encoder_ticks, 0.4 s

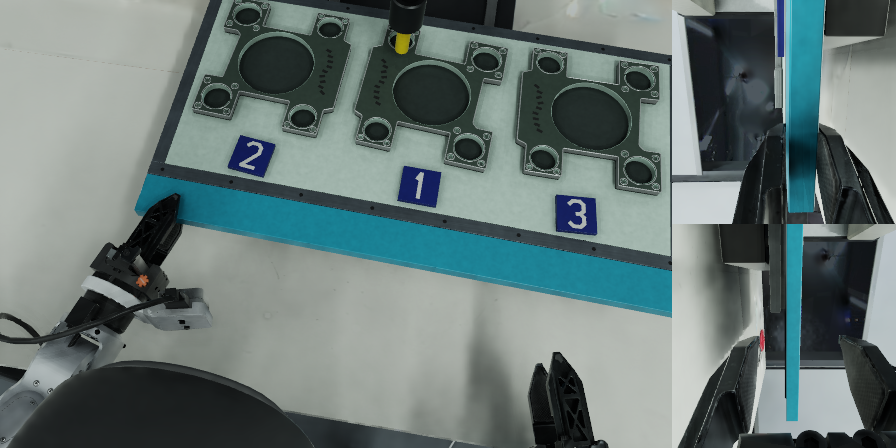R joints 39 -33 -20 -29 -51 -26 -15, 211 -218 114, 96 27 -1, 1 1 100, 47. L joints 11 46 -17 -34 56 19 4, 292 158 113, 97 -23 -2, -2 0 -100, 14. Camera 70 -55 682, 39 9 -92, 21 -98 0
2488,1678,1819,1721,1462,1757,1879,47,2176,2572,1856,1659,2682,2261,2099,14

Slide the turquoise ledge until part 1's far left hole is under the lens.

2488,1678,1819,1721,1462,1757,1879,46,2237,2578,1852,1619,2706,2258,2123,4
